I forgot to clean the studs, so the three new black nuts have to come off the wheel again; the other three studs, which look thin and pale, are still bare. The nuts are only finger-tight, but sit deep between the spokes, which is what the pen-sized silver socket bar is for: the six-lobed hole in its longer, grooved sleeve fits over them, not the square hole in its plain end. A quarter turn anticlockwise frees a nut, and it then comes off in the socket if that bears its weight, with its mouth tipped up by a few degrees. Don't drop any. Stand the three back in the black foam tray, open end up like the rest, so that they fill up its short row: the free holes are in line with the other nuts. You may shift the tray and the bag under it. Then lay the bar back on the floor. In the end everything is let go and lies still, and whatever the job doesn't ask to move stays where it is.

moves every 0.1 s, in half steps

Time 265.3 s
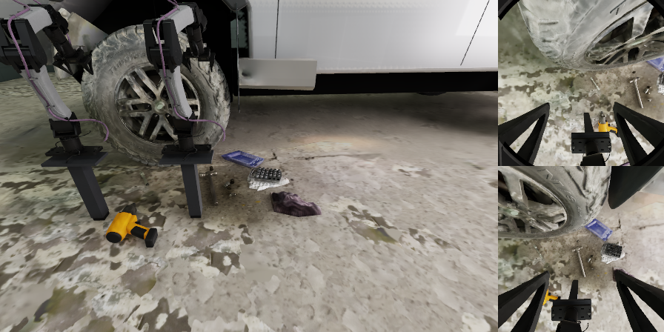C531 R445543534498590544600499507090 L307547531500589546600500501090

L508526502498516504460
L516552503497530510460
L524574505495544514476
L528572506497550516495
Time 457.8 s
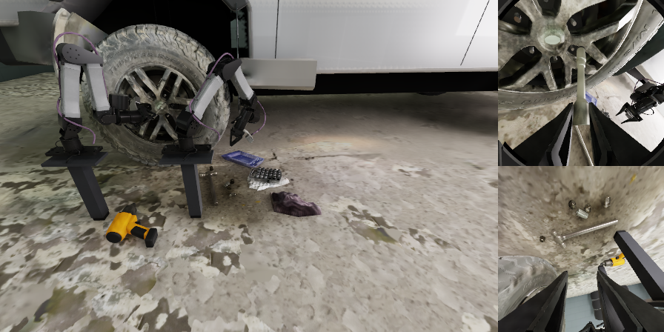C531 R475635532453587485508487401039 L377599538546523586577441475022

R472484500496506508500 L534498468508564508490
R446470499493512516500 L534502466508564508490
R444470501493512516500 L538502466506554504490
R430456506491514521500 L540506462506558504490
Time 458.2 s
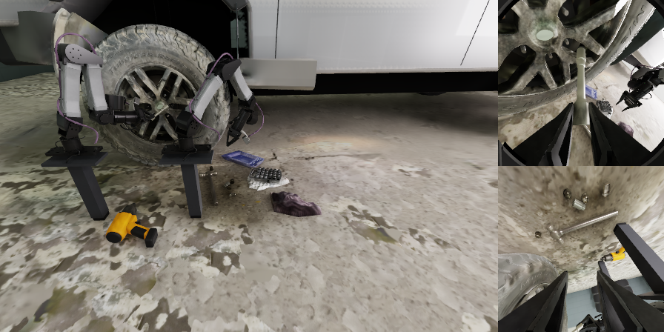C531 R471634531449584483506484401039 L375602539557525578575447462022

R422444508493518524500 L538508458508562506490
R436446507495516520500 L536502462508556502490
R430440508495516524500 L534506462512558501490
R425436512496516528500 L538508458514562503490
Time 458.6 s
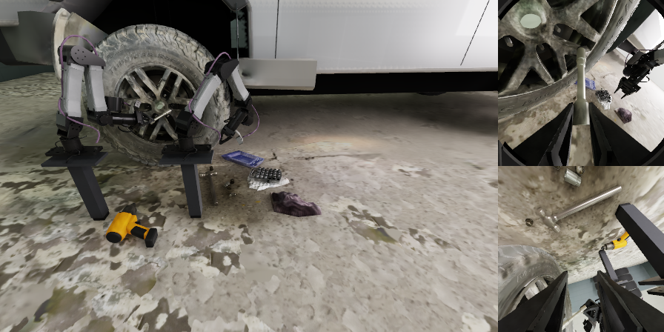C531 R462632530440578483502479402039 L374606537567529568572451450022

R435440512497512526500 L536502462512556499490
R424438508498510532500 L536498464518558499490
R418438506498510538500 L536504462520564499490
R432444504500508532500 L534504464516556497490
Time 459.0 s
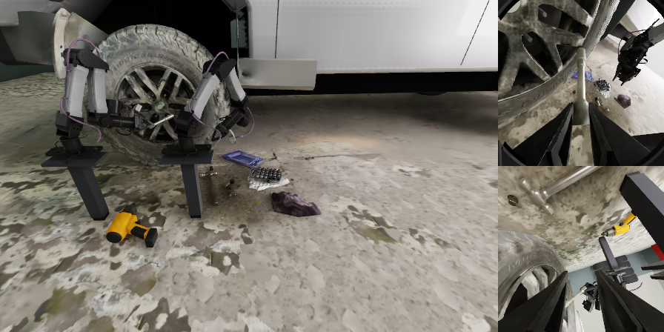C531 R450627530427566483501476403039 L374612535576532557565458437022

R424444504500506538500 L528514456516560497490
R418444504500506544500 L527522450520564497490
R404442501501504552500 L523540443522570499490
R396446496499504556500 L521552437524572499490
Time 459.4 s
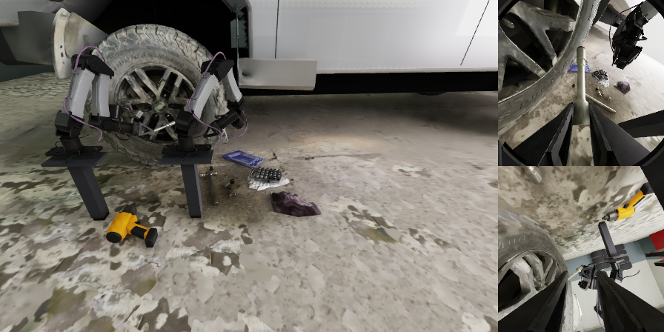C531 R440622531416552484504477403039 L372621533583534545556466424022

R396452494497504556500 L520552427526574495490
R404454495497504552500 L520548425526570491490
R420456500498506544500 L520538425519564487490
R436462501498506532500 L520524429515558485490
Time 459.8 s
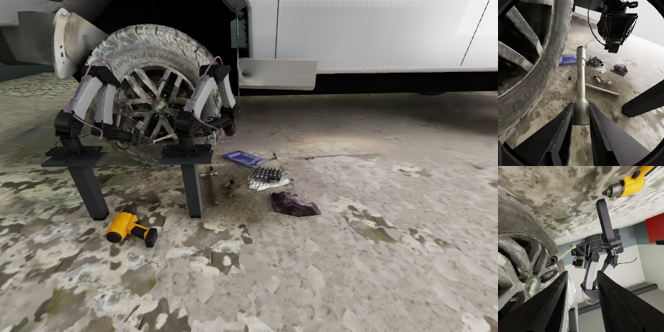C531 R427619529407533483510478403039 L371633529588535532541478411022

R450470501497506522500 L520514433513552483490
R458476502497506516500 L516512433505546482490
R464480502497506512500 L514514431497542482490
R470484502497506510500 L514508433493538482490
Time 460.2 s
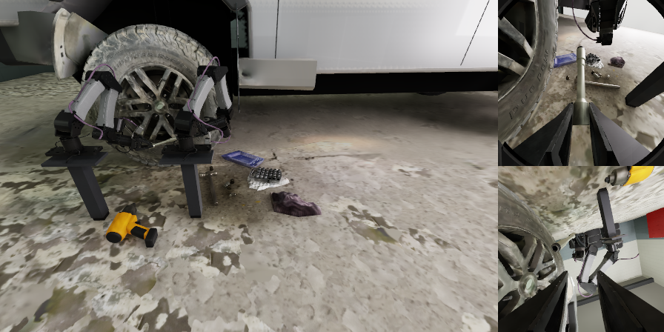C531 R421617528405527483511477403039 L371637528591533526532488406022

R474486503498506508500 L517502437491536480490
R478490505500504508500 L516500435489536481490
R478490505500504506500 L515502435485534481490
R478492505500504506500 L513502435483534481490
